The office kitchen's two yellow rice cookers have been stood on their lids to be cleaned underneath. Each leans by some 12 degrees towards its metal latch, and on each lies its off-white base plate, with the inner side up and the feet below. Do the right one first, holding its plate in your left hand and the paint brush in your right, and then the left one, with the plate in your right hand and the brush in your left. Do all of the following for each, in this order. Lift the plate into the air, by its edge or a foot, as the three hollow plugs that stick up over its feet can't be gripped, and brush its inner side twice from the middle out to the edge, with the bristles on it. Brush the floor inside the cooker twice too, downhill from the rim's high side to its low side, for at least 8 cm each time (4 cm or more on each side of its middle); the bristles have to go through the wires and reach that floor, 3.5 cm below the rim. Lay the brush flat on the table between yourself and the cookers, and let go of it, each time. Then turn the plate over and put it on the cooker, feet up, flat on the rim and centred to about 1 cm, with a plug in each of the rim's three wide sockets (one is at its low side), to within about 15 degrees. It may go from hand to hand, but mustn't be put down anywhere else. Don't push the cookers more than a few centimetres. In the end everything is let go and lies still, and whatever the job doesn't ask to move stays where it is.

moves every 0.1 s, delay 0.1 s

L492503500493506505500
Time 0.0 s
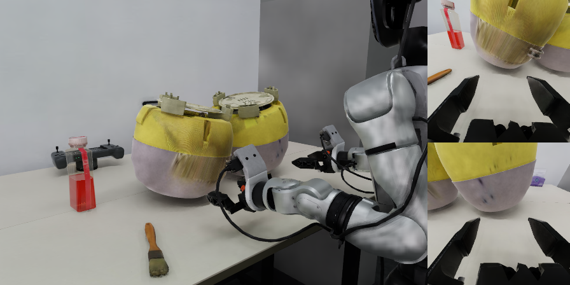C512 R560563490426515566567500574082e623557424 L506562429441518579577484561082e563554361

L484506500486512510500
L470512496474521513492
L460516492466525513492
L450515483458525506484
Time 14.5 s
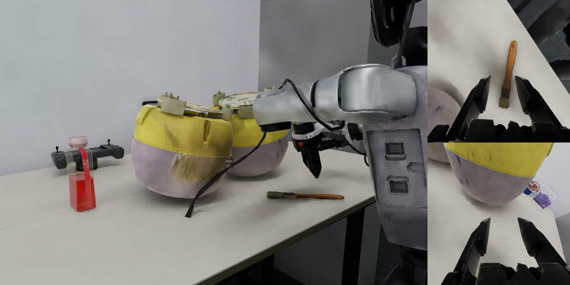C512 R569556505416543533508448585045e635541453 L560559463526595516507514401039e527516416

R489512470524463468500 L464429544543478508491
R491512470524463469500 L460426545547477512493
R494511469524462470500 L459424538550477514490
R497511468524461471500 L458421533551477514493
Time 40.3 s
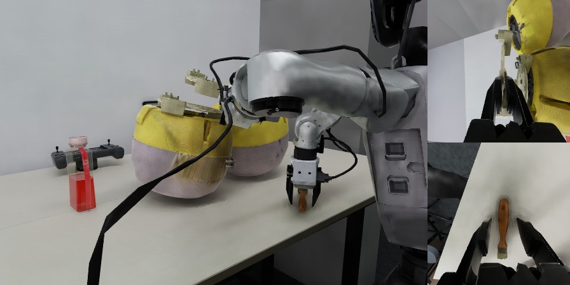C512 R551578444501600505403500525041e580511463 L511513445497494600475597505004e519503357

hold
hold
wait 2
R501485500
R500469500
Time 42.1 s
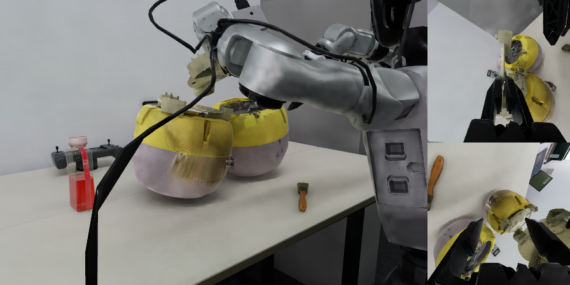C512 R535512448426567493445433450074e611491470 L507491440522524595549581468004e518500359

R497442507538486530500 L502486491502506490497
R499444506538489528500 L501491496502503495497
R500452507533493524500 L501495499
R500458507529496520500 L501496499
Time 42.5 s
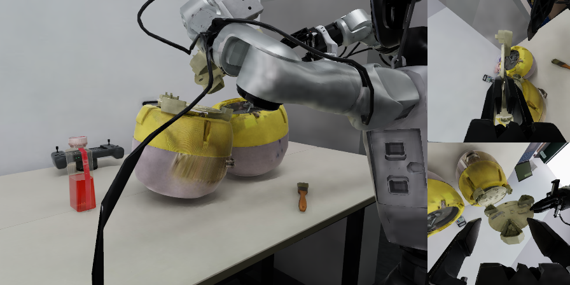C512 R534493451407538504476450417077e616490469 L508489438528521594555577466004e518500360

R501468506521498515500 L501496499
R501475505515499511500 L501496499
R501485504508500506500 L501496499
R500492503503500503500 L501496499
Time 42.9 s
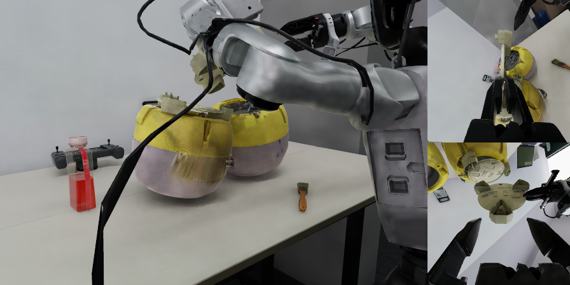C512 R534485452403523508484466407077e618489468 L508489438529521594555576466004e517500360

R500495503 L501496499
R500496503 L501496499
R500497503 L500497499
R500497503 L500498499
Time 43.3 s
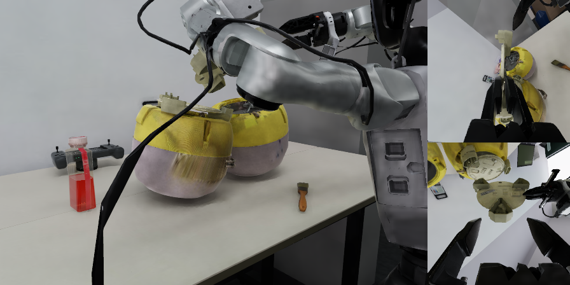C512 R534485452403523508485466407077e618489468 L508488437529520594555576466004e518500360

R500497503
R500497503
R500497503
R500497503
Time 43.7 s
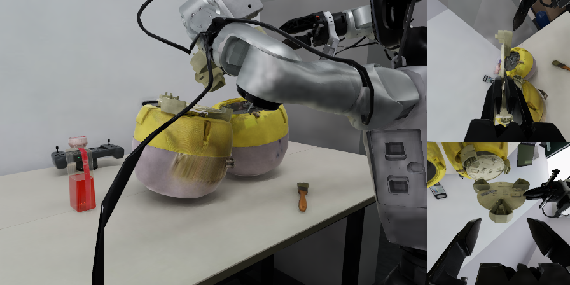C512 R534484452403523508485466407077e618489468 L508488437529520594555577467004e518500360

R500498502
hold
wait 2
R487502501501501500500
R474506502
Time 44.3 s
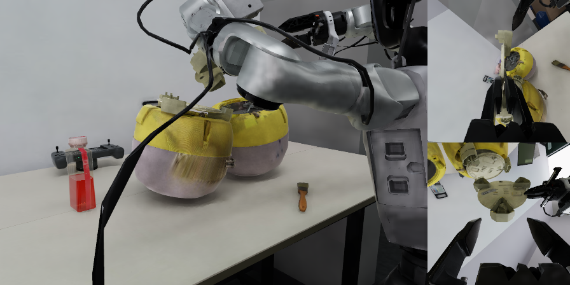C512 R533484452403522508485466407077e616489468 L508488437529520594555577467004e518500360

R468507504502501500500
R470506508
R482504506501502500460
R493501505501501500460
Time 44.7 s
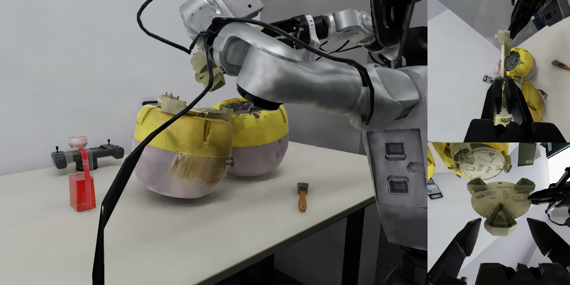C512 R523487453403523509483468407064e608489469 L508488437529519594555577467004e518500360

R499500500501500500460
R499499498500499501460
R499499498500499501460
R499499497500499501460
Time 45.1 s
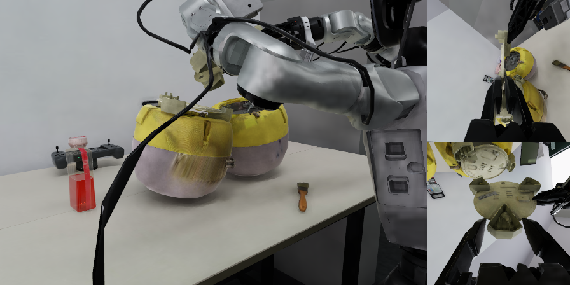C512 R523487454403523510483468407060e607489469 L508488437529519594555577467004e518500360

R500499497
R500499497
R500499497
R500499497
R500499497 L500501500500500500527
R499499498 L500500500500500500527
L499501500499500500518
hold
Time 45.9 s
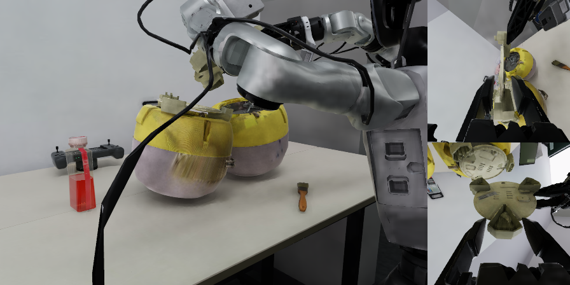C512 R522487453403522509485468407060e607489469 L508488437530520593554577466029e518500360

L497500500
L496500500
L496500500
L493499491
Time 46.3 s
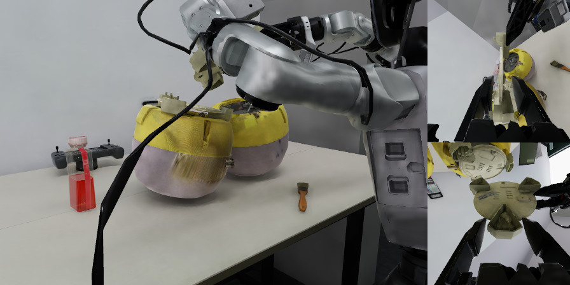C512 R522487453403522509484468407060e607489469 L509488437531520593554577466029e518500360

L490497482
R500500511492505500490 L491494479500498499505
R499499522484510501490 L494493481501499499505
R500499539470517503490 L496495488
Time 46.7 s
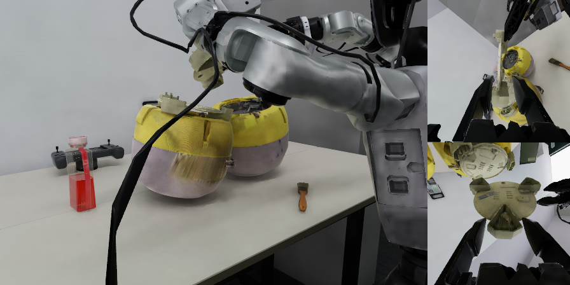C512 R522487457403523512480461410060e607490469 L506487431529521593555576466034e520498357

R501497549462522505490 L498497494
R504498552456523506490 L498499499
R505499551453523507490 L498501499
R507503546451521507490 L506514504498505504500
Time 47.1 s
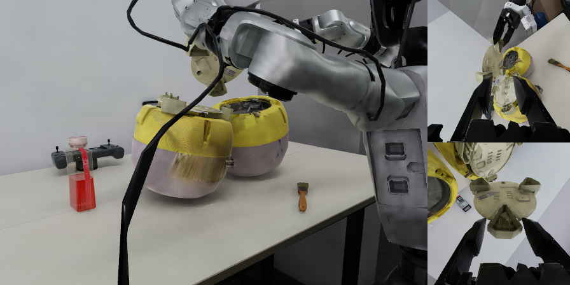C512 R522488475408527527462424447060e607493471 L506486430530520593555577466034e520498357

R509505543450519508490 L515527509496511509500
R512509539450518508490 L528546515493520516500
R513511537450517509490 L536558518490526521500
R514514532450515509490e497514503 L541565518490529525507
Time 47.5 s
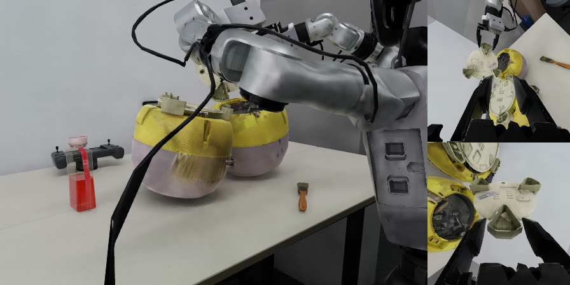C512 R526492491413538531464407510060e607497472 L515499435546530584534581452034e517503362

R516516529449514509490e497514503 L542567516490530527507
R517518523449512509490 L543569513490531529507
R519517519450511510490 L543569512491532530500
R519523512450509509490 L537563508492530528500e496523539
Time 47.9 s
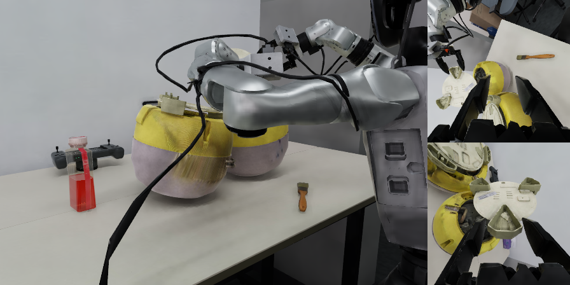C512 R533502502414547522480431569060e606503473 L531522441561555558486579440043e512512374

R519525507450507509490 L532556506493528527500
R515523502459505508490 L522541503495521521500
R512519500467503507490 L516531502497516517500
R506517498482500505490 L507518500498508510500
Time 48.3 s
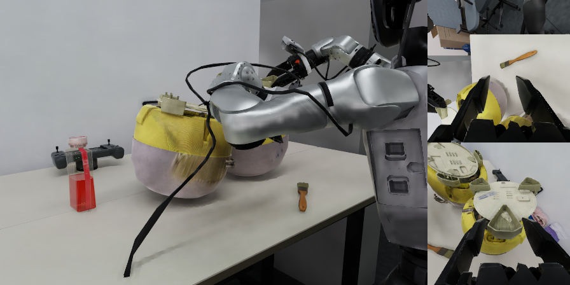C512 R540513507413548507494475597060e608507473 L541538443558573536450567445043e512518385

R502517498493498504490 L503508500499504505500
R498507496500497503490 Le499492499
R496496494502496503490 Le499492499
R495490493503496503490
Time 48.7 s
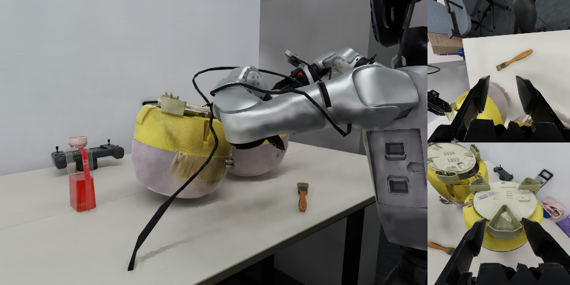C512 R542520508413548505496483599060e610511473 L542540443556576533445564446043e512518387

R496491493502496503490
R496491493502496503490
R496491493502497502490
R497492493502497502490
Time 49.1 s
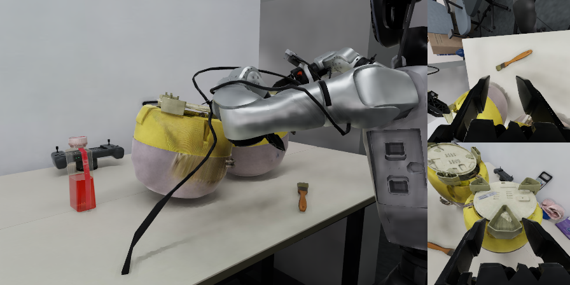C512 R541519508412547505496483598060e610511473 L542540443557576533445564446043e512517386

R497493493502497502490
R497492494502496502490
R497492495502497502490
R497492495502497502490
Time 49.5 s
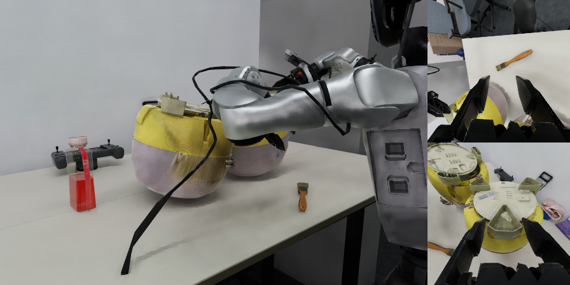C512 R541520507412547504496483598060e610511473 L542540443556576533445564446043e512517386

R497492494502497502490
R497492494502497502490
R497492494502497502490
R497492494502497502490
R497492494502497502490
R497493495502497502490
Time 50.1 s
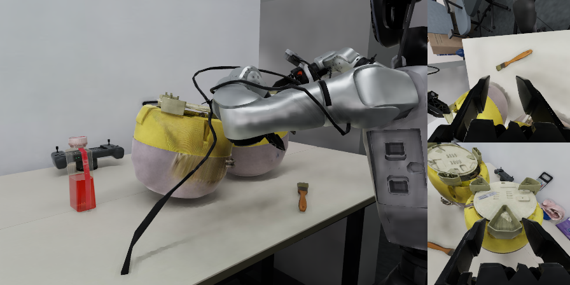C512 R541519507412547504495483598060e610511473 L542540443556576533445564446043e512517386

R498494497
R499496498
R499497499
R499497499
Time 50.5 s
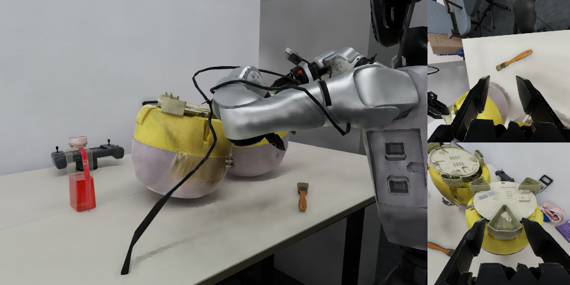C512 R541518506411546503494482598060e610511473 L542540443556576533445564446043e512517386

R499497499
R500498499
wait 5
R499503501498500498490 L504509501501506509500
R499507502497499497490 L508518503502513517500
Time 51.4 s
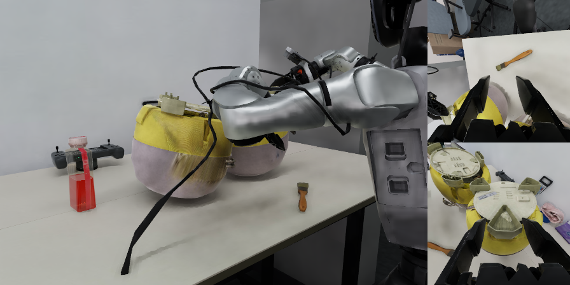C512 R540518506411546502493482598060e610510473 L542540443555577533443563447043e512517389

R500511504497500496490 L512529503504524528500
R501514505498500496490 L513536503504531535500
R501513504499500497490 L512538501504536538500
R501513504 L510538499503538538500e514494535
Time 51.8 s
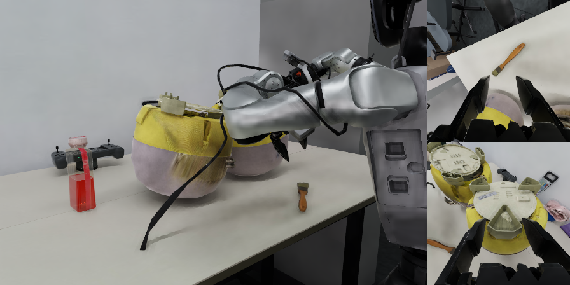C512 R541521507413548500492486599060e608510473 L548551445533592522410538476043e515518398

R501510503500500499519 L508533497502535533500e513491530
R501508502500500499519 L506529496501532528500
R500505501500500499516 L505523496499524520500
R501506501 L502516497499519516500
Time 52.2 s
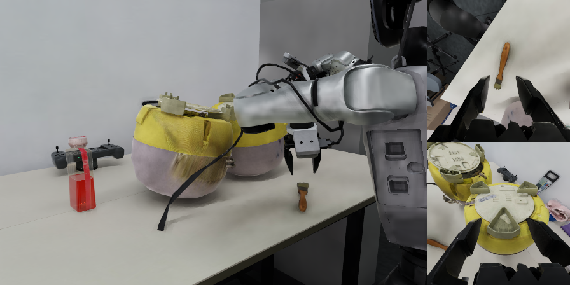C512 R540522507412548500491485598077e608510473 L552560444508598516401505516043e519516407

R502495499 L499509499500510509500
R504483497 L498505499500504505500e501492503
R512473497 L499502500e499490501
R518472496499501497500
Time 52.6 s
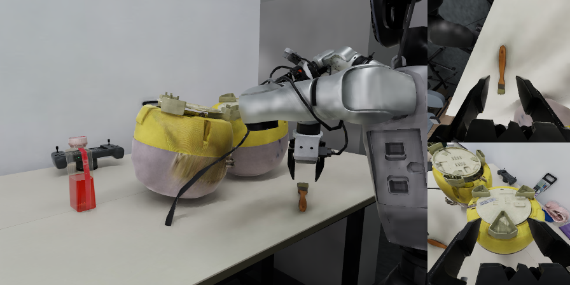C512 R542515506412547500491484598078e609508473 L551562444500599516403496524043e521515410

R518479497498501497500 L501503499
R514485497498501497500
R508495499
R504501501
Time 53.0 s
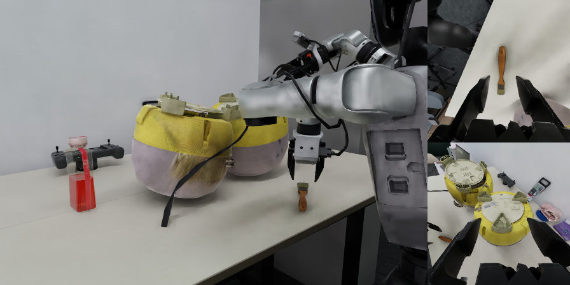C512 R547507505412548500492485599078e611503473 L552562444500599515403497524043e521514410

R501505501
R501505502
R501505502
R501505502
R501504502
R501504502
R501505502
R501504502
R501504502
R501504502
R501505502
R501504502 L501513502
R501504502 L501527504500500499500
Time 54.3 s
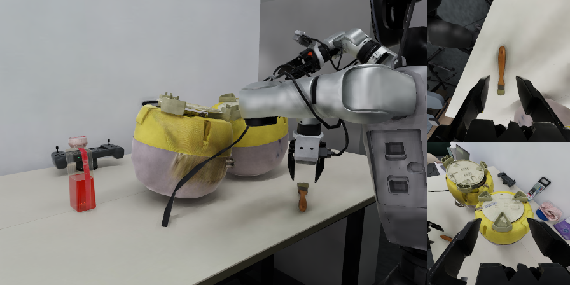C512 R547507505413548500492486599078e611503473 L552564443501599515403497525043e521516410

R501504502 L500531506
R501504502 L498527508
R501504502 L498520507501500501500
R501504502 L498516506
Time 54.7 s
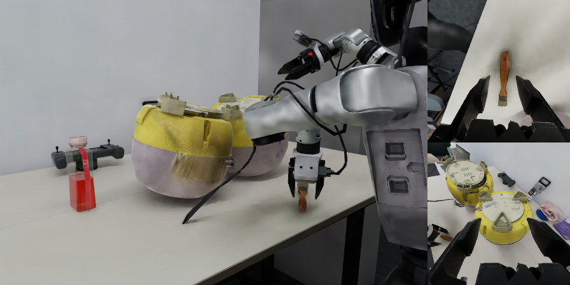C512 R547507505413548499492486599078e611503473 L553575445502599514403498525043e523524410

R501504502 L497512503501500500488
R501504502 L498511500501500500488
R501504502 L498506500501501500462
R501503501 L498503500501501501467
